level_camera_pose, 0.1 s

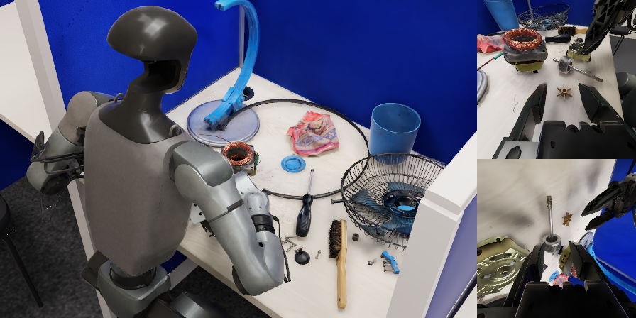R -47 921 882, -29 77 57, -43 -64 63, 37. L -120 935 965, 87 39 -29, -32 1 -95, 50. Camera 992, 0 67 74, 100 0 0
R488730471471577557457436563037 L470734491587539471468501405050

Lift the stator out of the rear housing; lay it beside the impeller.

R491729472467574559473433569078 L469731497591537479477500403050
